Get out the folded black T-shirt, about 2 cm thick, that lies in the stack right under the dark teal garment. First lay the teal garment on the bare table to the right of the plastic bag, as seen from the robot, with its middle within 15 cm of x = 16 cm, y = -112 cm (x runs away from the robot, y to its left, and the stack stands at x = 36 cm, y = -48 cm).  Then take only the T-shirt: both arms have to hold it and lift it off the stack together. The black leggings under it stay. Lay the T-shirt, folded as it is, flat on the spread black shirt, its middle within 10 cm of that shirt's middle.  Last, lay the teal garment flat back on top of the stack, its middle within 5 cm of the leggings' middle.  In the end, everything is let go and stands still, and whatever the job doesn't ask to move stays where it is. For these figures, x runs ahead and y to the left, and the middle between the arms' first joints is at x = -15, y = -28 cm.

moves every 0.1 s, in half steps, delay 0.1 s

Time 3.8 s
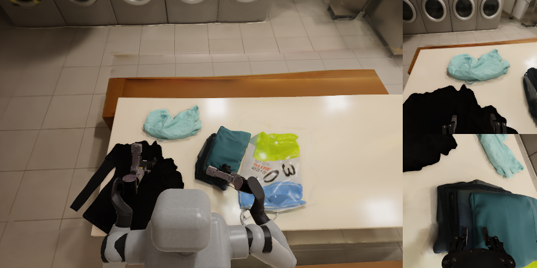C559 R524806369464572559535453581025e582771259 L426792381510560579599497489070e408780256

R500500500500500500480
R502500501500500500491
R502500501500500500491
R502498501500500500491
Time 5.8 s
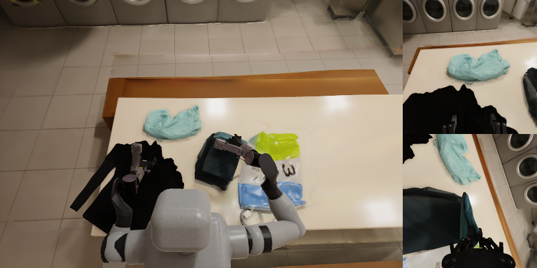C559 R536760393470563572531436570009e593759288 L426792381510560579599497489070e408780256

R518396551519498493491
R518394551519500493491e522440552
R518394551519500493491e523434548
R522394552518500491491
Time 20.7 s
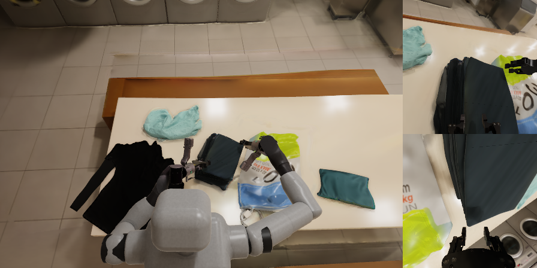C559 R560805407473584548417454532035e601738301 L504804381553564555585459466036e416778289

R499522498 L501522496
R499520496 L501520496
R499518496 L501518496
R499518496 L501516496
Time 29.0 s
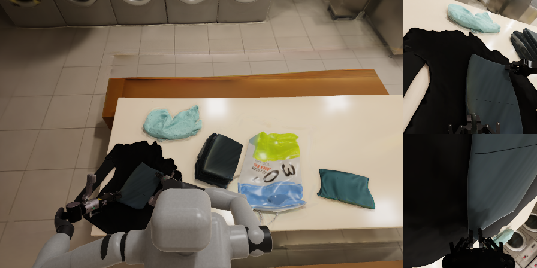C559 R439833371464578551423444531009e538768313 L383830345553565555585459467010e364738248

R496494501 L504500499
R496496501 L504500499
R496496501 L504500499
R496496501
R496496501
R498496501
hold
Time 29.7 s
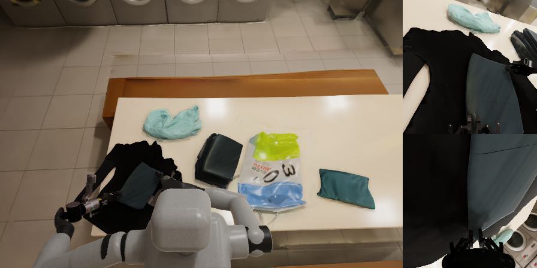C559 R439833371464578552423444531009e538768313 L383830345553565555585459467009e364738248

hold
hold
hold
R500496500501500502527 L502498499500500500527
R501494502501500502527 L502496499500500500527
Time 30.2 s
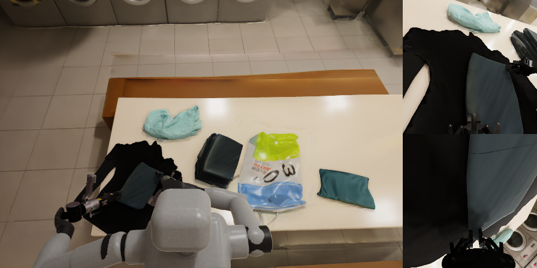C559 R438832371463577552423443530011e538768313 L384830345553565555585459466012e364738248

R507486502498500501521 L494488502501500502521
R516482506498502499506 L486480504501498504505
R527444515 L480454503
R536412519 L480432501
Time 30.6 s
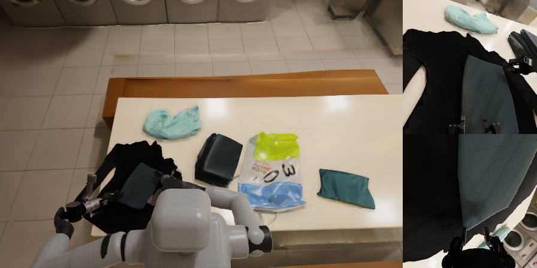C559 R439827371462577551424443531035e540767315 L385827345553564555585459466035e363735247

R538392527 L478422502
R538394525 L479424499
R538394525e539452543 L479422499
R538392525e537446546 L479420499
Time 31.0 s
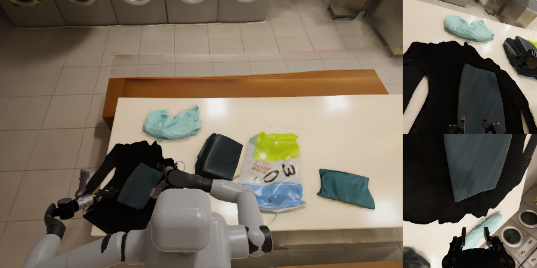C559 R445807374462578551424443531035e547762321 L382811344553565555585459466035e362726243

R541390528 L478418504
R538392525 L479418506
R524436518 L483452505
R511478511e512478513 L487482506
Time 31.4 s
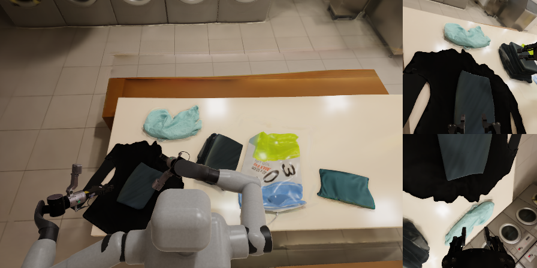C559 R451786378462577551424443531035e552753327 L380796344553565555585459466035e364726236

R509506502e508486508 L490500503
R509508504 L492498502
R509510502 L492500502
R508510500 L490500503
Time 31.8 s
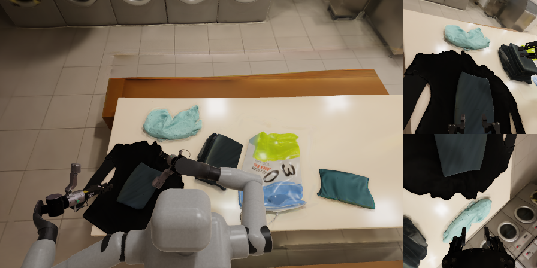C559 R451784379462577552424442530035e553750329 L380795344553565555585459466035e364726236

R506508500 L492500502
R504506499 L497498503
R502504499
hold
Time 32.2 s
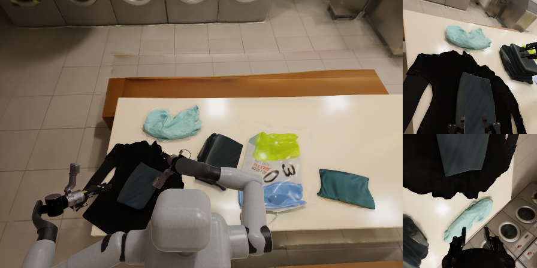C559 R452785379463577552424443531035e553750329 L379795344552565556585460467035e364726236

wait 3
R503500503e502502499
R508500512497506505500e505506495
R518500526491514513500e511512489
R528496542487522522500e518520483
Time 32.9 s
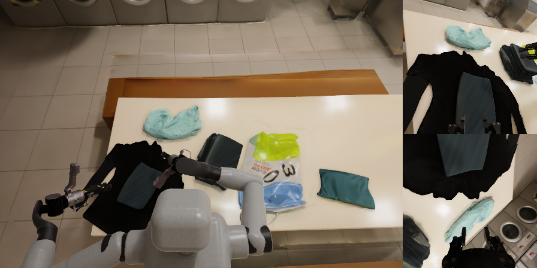C559 R453785379463578551425443532035e554751329 L379795345552565556585460467035e364726236

R544498556486530526500e525526477
R561504566483536529500e527530470
R581508577480544532500e530532465
R607514587480550534500e535534460
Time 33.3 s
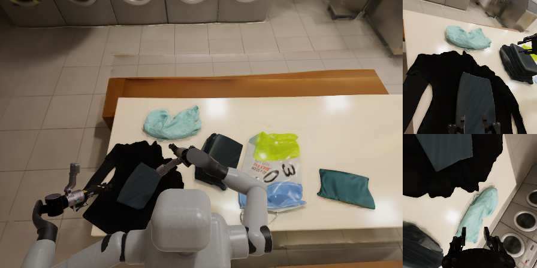C559 R460786389459576550443435551035e558755324 L379795345552565556585460467035e364726236

R633522592481556536500e539534452
R664534592481562536500e542534447
R694544588482568534500e544532440
R726552576484572531500e545528438
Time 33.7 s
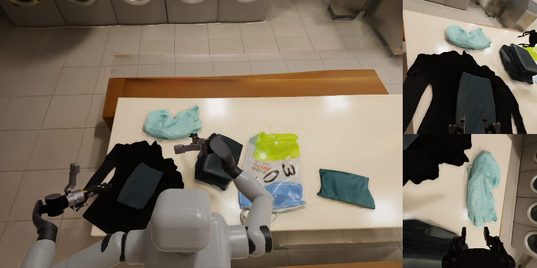C559 R485790407460573556485435574035e566762315 L379795345552565555585460467035e364726236

R752558558485576529500e546524434
R777562537488578524500e548518431
R790562508489578522500e547512429
R803558480492578517500e547508429
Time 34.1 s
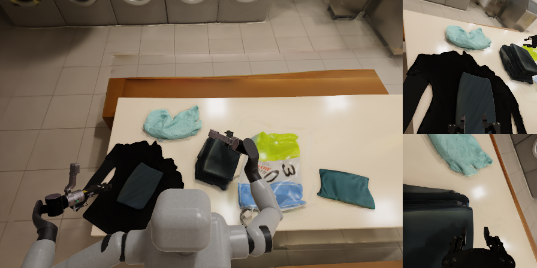C559 R540802420479572566545447572035e576767300 L379795345552565555585460467035e364726236

R807550454493578512500e545502430
R801540427494576508500e542496433
R789526405497572505500e540492435
R770512389499568502500e537488438
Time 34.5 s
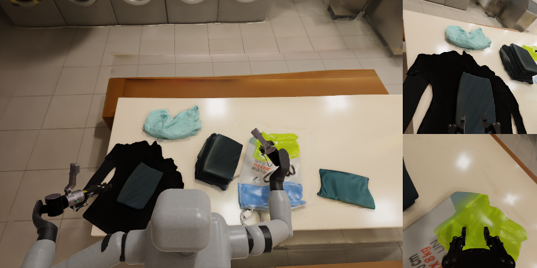C559 R600811410509574566580455539035e584767287 L379795345552565555585460467035e364726236

R751500378500564500500e534484443
R721486376501558498500e532482450
R694480375501552496500e527482455
R664474385501544496500e523482463
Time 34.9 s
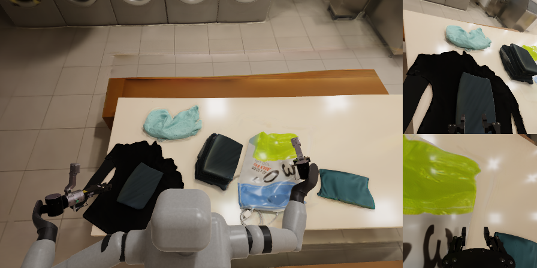C559 R643812389533575558590456506035e591764277 L379795345552565555585460467035e364726236

R634472399501538498500e521482470
R604472418503530497500e517484477
R575476440503520495500e512490482
R544486463501512498500e506494490
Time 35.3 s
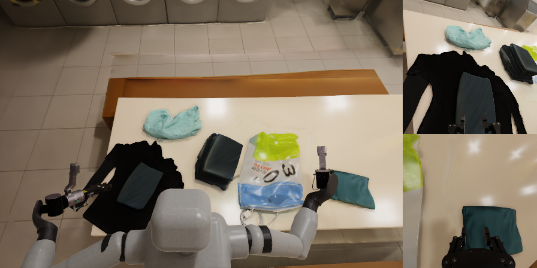C559 R670807369549573547587454481035e595761271 L379795345552565555585460467035e364726236

R519490485e503496497
R509494495
R506494498
R506494498
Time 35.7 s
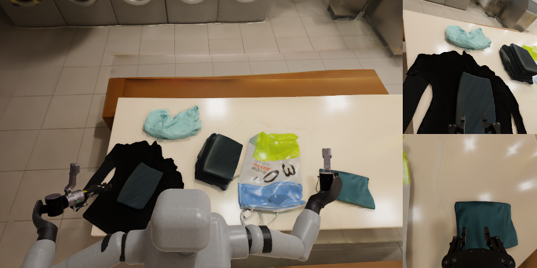C559 R675806365552573545586454477035e595760270 L379795345552565555585460467035e364726236

R504494499
R504492499
R502494501
hold
hold
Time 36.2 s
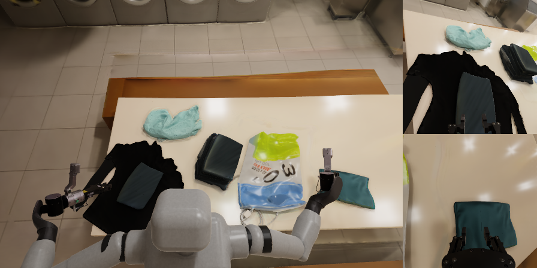C559 R675805364552573545585453477035e595761270 L379795345552565555585460467035e364726236

hold
R502530499500500500495
R502560499500500500495
R494574500
R492574502
R495572504
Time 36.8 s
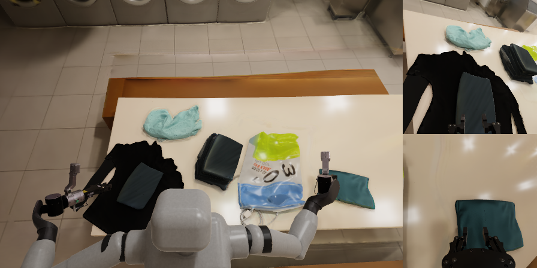C559 R677815364553572545585453476031e593763271 L379795345552565555585460467035e364726236

R492570500
R492544502
R493536504
R495534504
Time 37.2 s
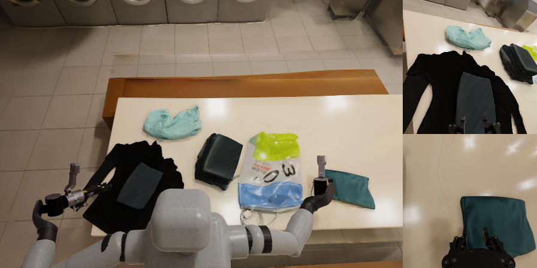C559 R677825364553572545585453476031e591765274 L379795345552565555585460467035e364726236

R492538502
R494530502
R493524504
R492522502
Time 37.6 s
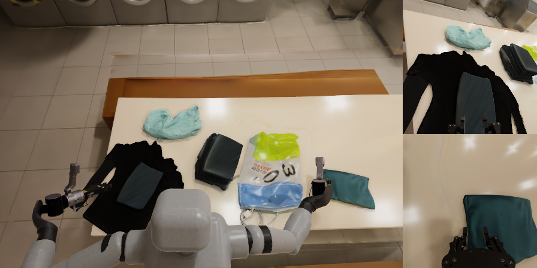C559 R677830364552572545585453476031e590765276 L379795345552565555585460467035e364726236

R493520504
R495518504
R495518504
R494518502
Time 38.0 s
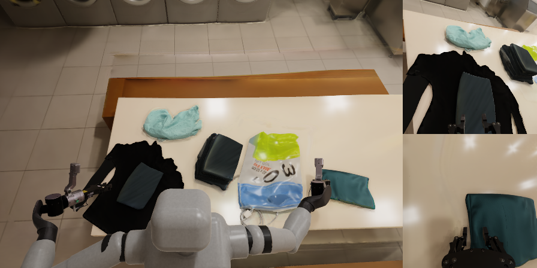C559 R677833364552572545585453476031e590765278 L379795345552565555585460467035e364726236

R492514502
R492508502
R492508502
R494506502
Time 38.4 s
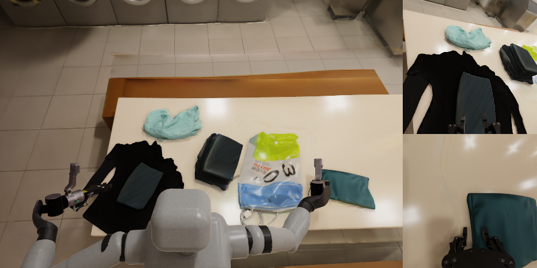C559 R677835364552572545585453476031e589765278 L379795345552565555585460467035e364726236

R494506502
R494506502
R496504501
R496502501
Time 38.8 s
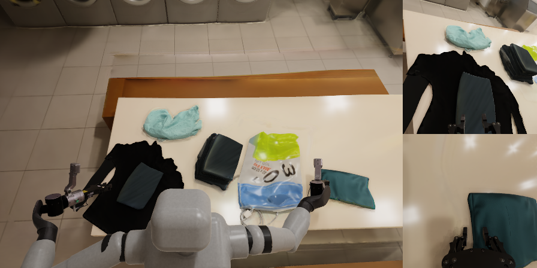C559 R676835364552572545585453476031e589765278 L379795345552565555585460467035e364726236

R496502501
R498502501
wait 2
R499502498500502500469
R499502498500502500469
R498504499498500501480
R497506497498500501491
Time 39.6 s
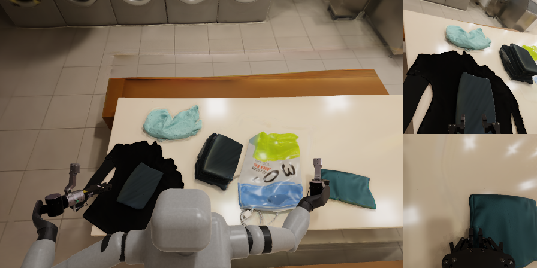C559 R676835365553572545585453476009e589765279 L379795345552565555585460467035e364726236

R497506497499500502491
R499506496499500502491
R499506496
R499506496
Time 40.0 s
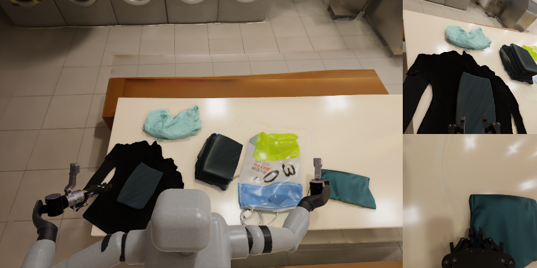C559 R676835365552572545585453476009e589765279 L379795345552565555585460467035e364726236

R497506497
R497506497
R499506496
R499506496
R497506497
R497506497
R499506496
R497506497
R497506497
R497506497
R497506497
R520464488498500494491
R543420482497500490491
R566386482498502484491
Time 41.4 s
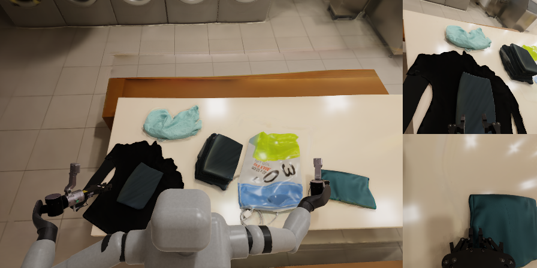C559 R676834364552573545585453477009e590765278 L379795345552565555585460467035e364726236

R571374485499502482491
R565378487498500484491
R567378486497500482491
R567374488499500480491
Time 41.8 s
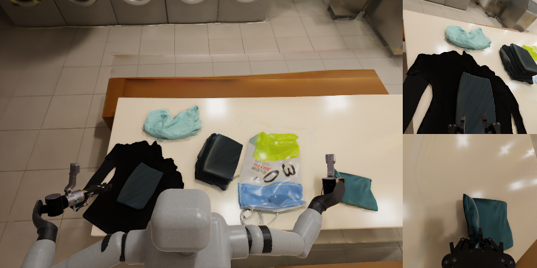C559 R688812360559569541580444479009e597758273 L379795345552565555585460467035e364726236

R565378487499500480491
R567378486499500480491
R567376488499500480491
R567376488499500480491
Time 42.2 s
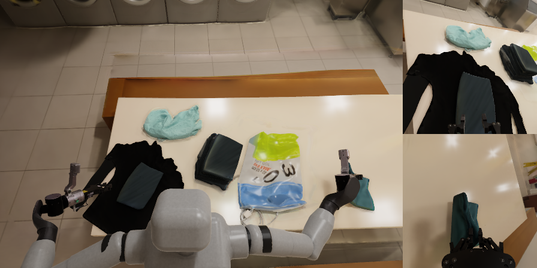C559 R700791356566563540574435480009e603750271 L379795345552565555585460467035e364726236

R567376488496500478491
R565374489496500478491
R563374489498498478491
R565374487498498478491
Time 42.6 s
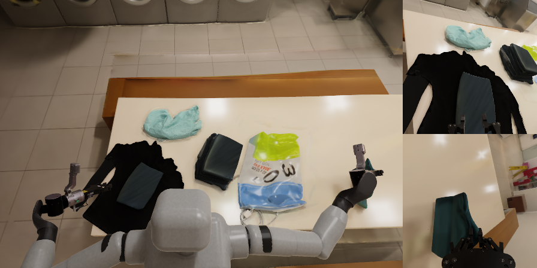C559 R712770353574556538565426483009e608740271 L379795345552565555585460467035e364726236

R563376487499500480491
R540414495500500485491
R513456503500500492491
R501486504
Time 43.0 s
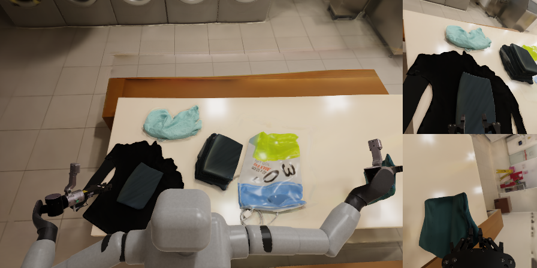C559 R722754351579550537558420484009e612732272 L379795345552565555585460467035e364726236

R502484506
R502482508
R502482508
R502484506
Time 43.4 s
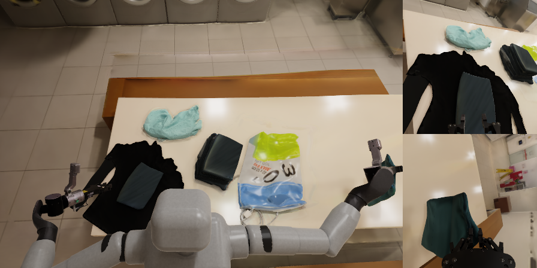C559 R722754350579550536557420485009e612732272 L379795345552565555585460467035e364726236

R499492504
R501494502
R500496500
hold
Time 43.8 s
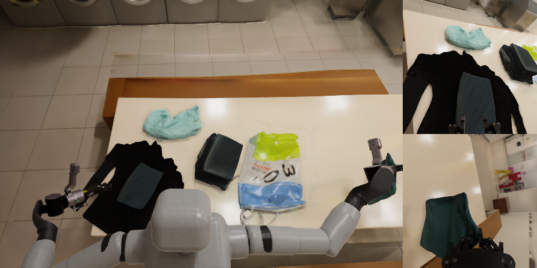C559 R722753351579549537557419485009e612732273 L379795345552565555585460467035e364726236

hold
hold
hold
R494498508501496502491e500502500
R470494535501490504491e499506502
